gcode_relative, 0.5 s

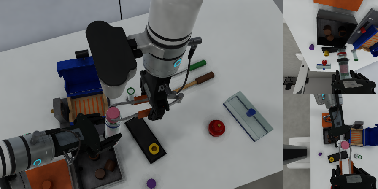R 340 -18 210, -7 12 -99, 100 -1 -7, 36. L 336 72 145, 15 -81 -57, 98 20 -3, 34. Camera 170 53 679, 38 -12 -92, -30 -95 0

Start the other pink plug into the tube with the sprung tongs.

T1 G91 G1 X-0.9 Y1.4 Z-5.9 A0.0 B0.2 C-0.1 S50.7
T2 G91 G1 X0.0 Y0.0 Z0.0 A0.0 B0.0 C0.0 S19.6
